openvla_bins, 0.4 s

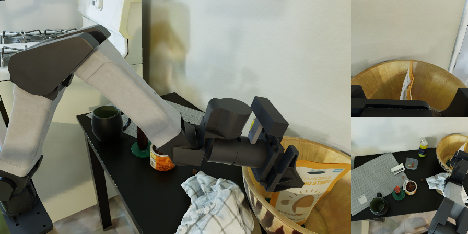R 242 121 465, 98 15 12, 2 52 -85, 50. Camera 503, 6 -85 -52

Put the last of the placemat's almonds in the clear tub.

81 95 118 133 126 132 169
